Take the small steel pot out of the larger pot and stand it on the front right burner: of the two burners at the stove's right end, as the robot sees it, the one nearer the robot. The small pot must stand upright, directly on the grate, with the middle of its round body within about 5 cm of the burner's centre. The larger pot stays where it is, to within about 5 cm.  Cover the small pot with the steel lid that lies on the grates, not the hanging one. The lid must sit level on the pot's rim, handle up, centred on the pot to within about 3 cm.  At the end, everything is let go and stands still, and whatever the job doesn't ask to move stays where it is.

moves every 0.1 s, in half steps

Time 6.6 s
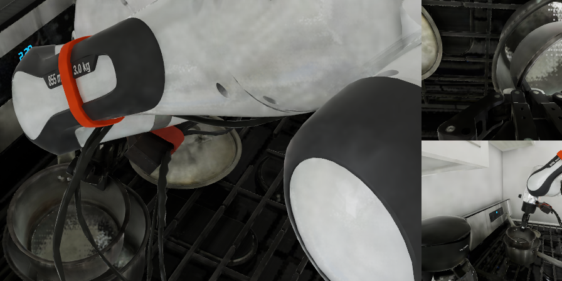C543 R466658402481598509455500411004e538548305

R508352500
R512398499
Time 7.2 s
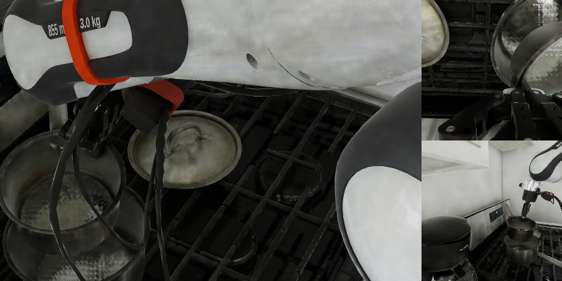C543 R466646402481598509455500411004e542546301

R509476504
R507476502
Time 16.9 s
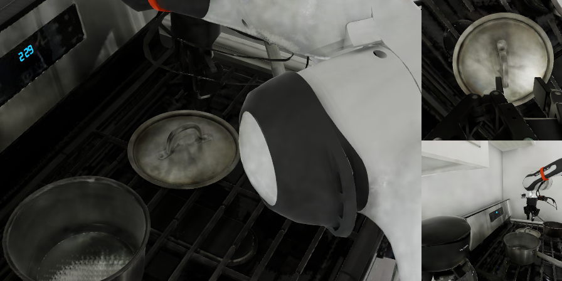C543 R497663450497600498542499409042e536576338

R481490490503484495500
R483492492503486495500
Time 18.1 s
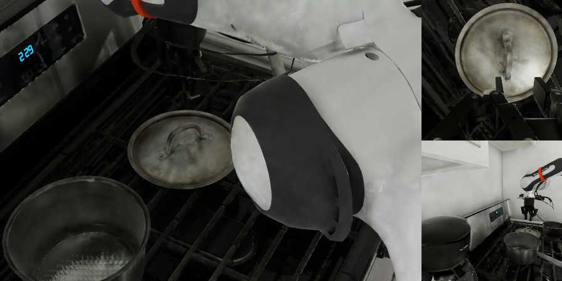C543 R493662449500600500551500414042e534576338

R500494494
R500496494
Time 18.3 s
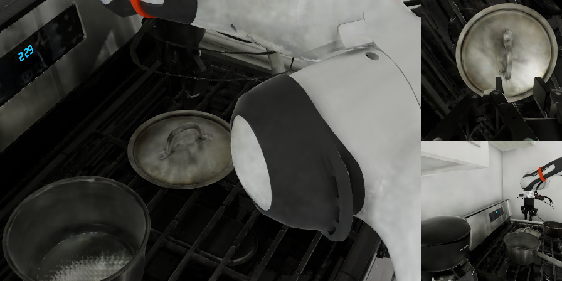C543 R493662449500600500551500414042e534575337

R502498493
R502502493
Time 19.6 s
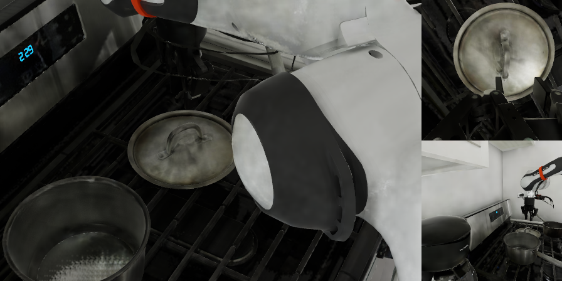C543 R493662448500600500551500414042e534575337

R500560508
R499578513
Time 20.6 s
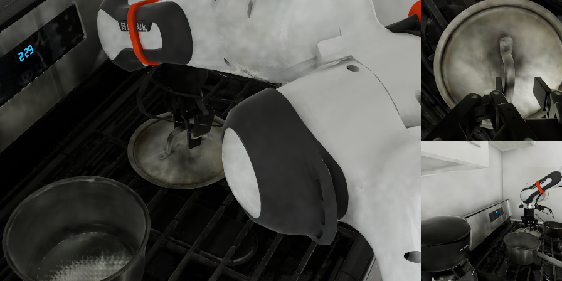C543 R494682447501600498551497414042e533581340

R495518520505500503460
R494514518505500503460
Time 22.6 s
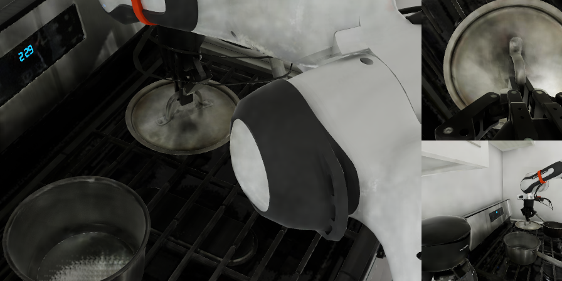C543 R493663452500600502552502414010e534578339

R503414481
R503440481
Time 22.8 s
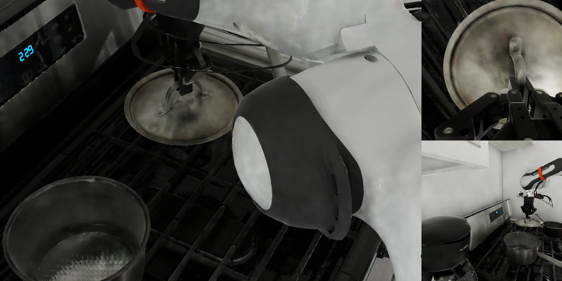C543 R493660452500600502552502414010e535577339

R503454479
R501456479
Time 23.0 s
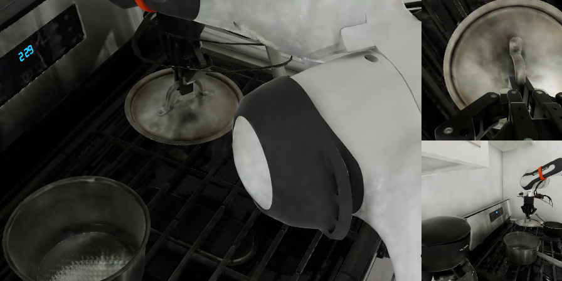C543 R493660452500600502552501414010e535577339

R501456479
R502458483
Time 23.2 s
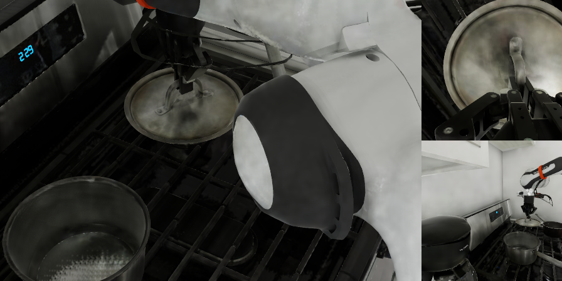C543 R493658451500600501552501415010e535576338

R501466487
R502480491
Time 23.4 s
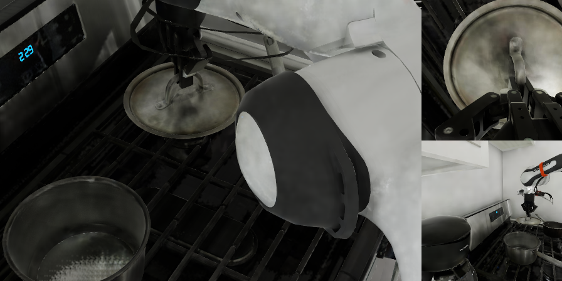C543 R493654450500600500552500415010e535575338

R501494496
R500506498
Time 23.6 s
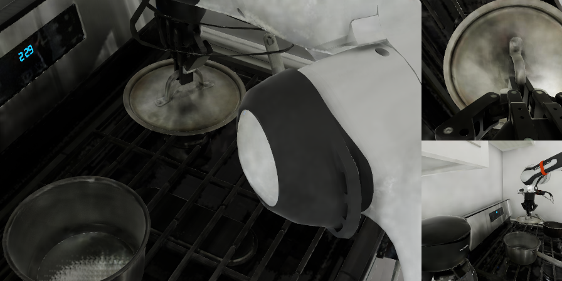C543 R493653449500600500551500414010e535574337

R500510498
R500510498
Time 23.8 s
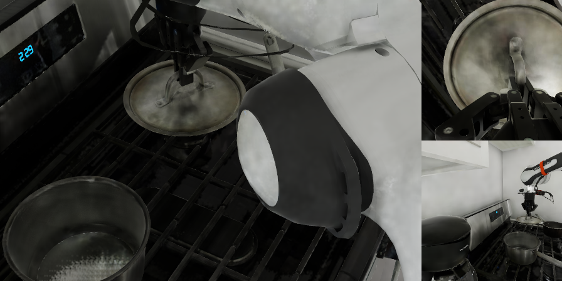C543 R493653449500600500551500414010e535574337

R498508500
R499506502
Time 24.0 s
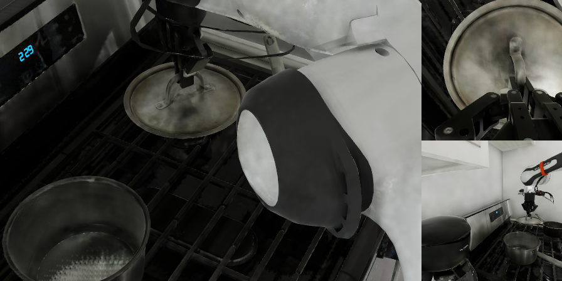C543 R493654449500600500551499414010e535574337

R497502505
R497502505
R497502505
R499502504
R500502506
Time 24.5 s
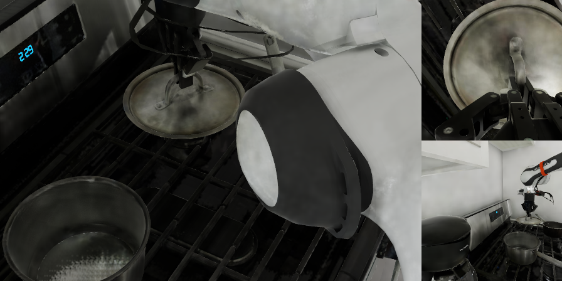C543 R493654449500600500551500414010e535574337

R499502504
hold
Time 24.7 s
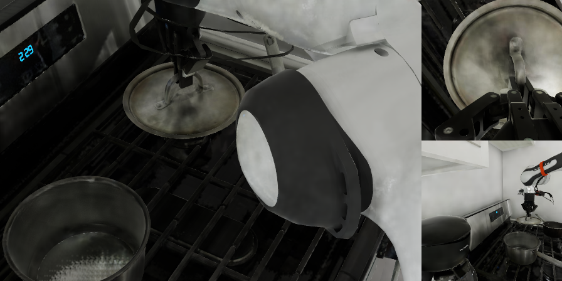C543 R493654449500600500551500414010e535575337

hold
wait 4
R531498494
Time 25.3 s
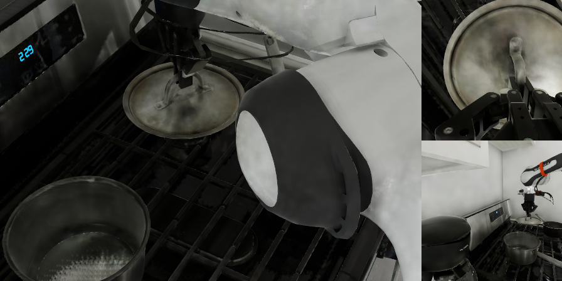C543 R493655449500600500551500414010e535575337

R561498488
R584498481
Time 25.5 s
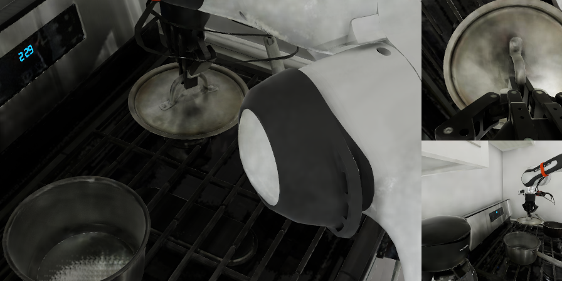C543 R496656450501600501550500413010e536574337

R598492471
R604488463
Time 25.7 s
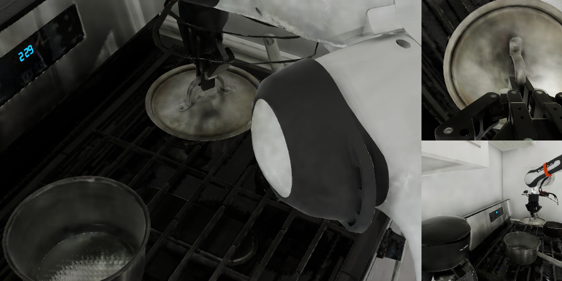C543 R504656450501600501549500413010e539571336

R601486458
R600486454497494503490
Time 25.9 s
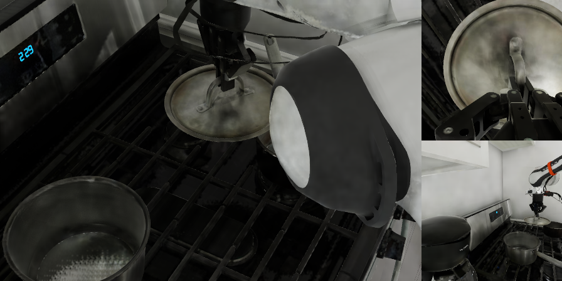C543 R511656449501600501549500413010e541568334

R597488452499494502490
R593490453499494502490
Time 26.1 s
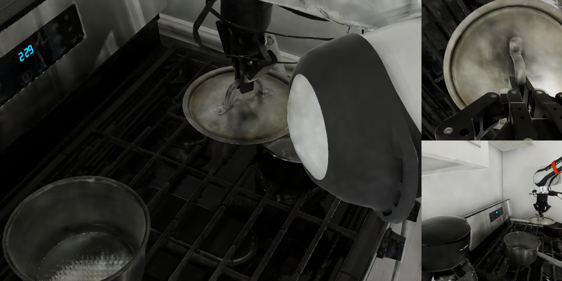C543 R518656447501600501549500413010e544565332

R593490453499494502490
R594490455499494502490
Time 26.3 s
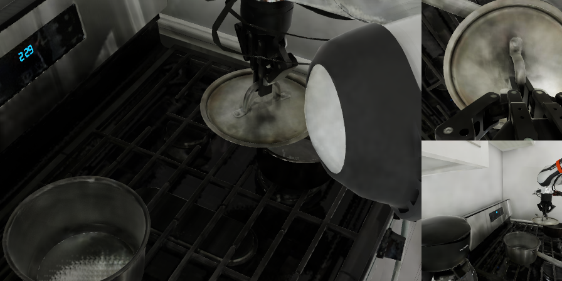C543 R525656445502600500549500413010e547562330

R590490456499494502490
R565492463499496504490
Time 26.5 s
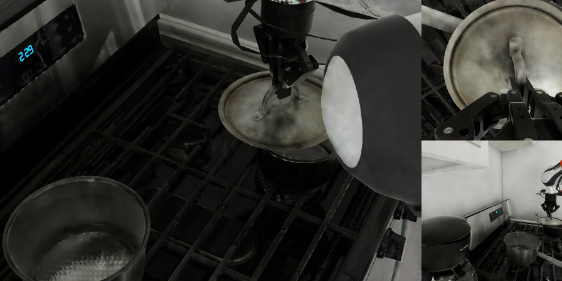C543 R532655444502600500549499413010e549560328

R549504467499496504490
R534514471499494504490
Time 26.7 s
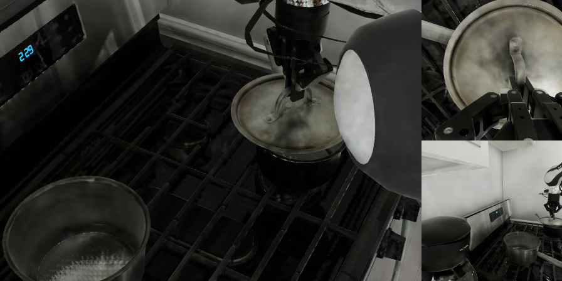C543 R536656443502600500549499413010e550559327

R526522473499494504490
R525522475499494504490
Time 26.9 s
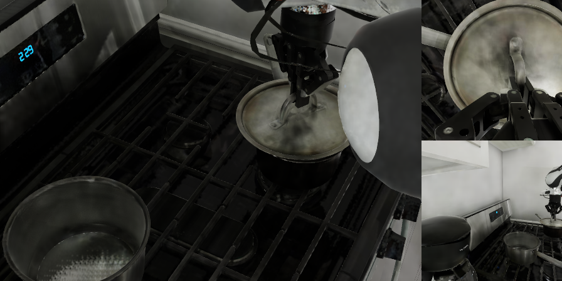C543 R538658442502600500549499413010e550559327

R519514479
R514510482
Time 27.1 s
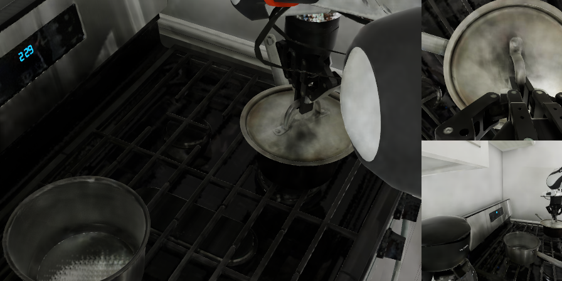C543 R539661441502600500550499413010e551559327

R506506484
R502508485
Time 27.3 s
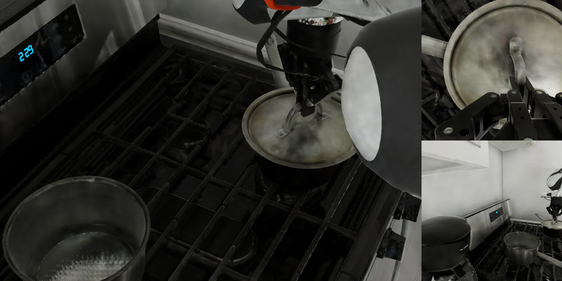C543 R540662441502600500550499413010e551559327

R501508487
R501508487
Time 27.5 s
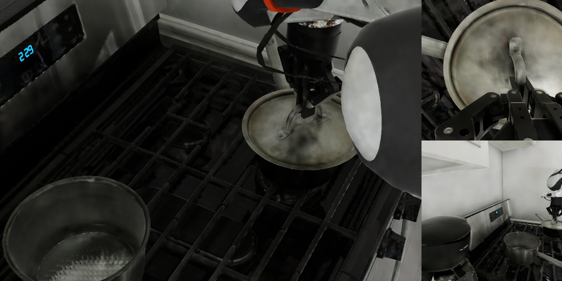C543 R540662441502600500550499413010e551559327

R501510487
R501510487
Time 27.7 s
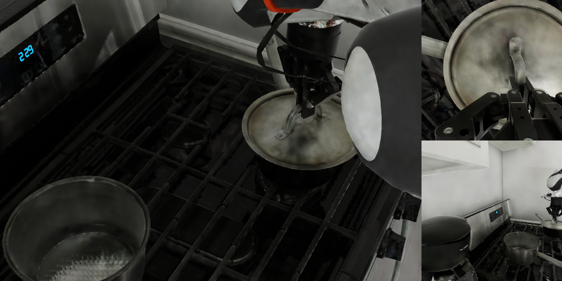C543 R540662441502600501550500413010e551559327

R500510485
R500510485
R500510485
R500510485
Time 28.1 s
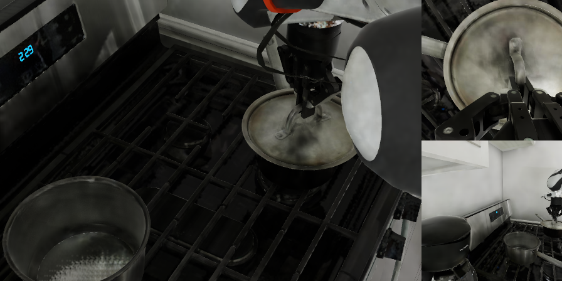C543 R540662441502600501550500414010e551559327

R500510485
R500510485
